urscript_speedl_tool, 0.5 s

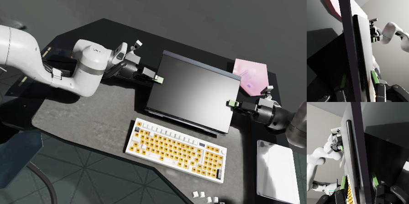R 518 749 554, -93 18 31, 30 87 39, 51. L 214 757 622, 97 18 -13, 10 -87 -48, 50. Camera 864, 21 81 55, 97 -25 0

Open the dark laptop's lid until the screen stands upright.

speedl(in_tool([0.001, -0.001, -0.037, 0.00, 0.00, 0.00]), a=5) # right
rq_move(109) # right
speedl(in_tool([0.002, -0.001, -0.036, 0.00, 0.00, 0.00]), a=5) # left
rq_move(110) # left
